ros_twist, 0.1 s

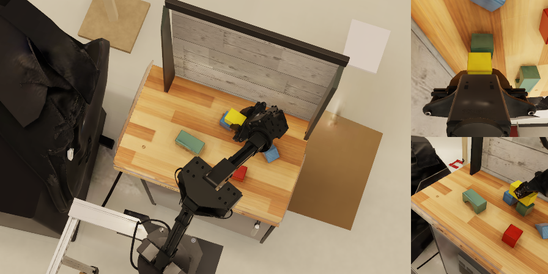R 341 -55 58, 14 47 -87, -96 27 -1, 28. Camera -69 -110 1442, 25 8 -97, 31 -95 0

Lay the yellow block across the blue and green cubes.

twist: {linear: {x: -0.003, y: -0.006, z: 0.001}, angular: {x: 0.00, y: 0.00, z: 0.00}}
gripper: {position: 0.000}
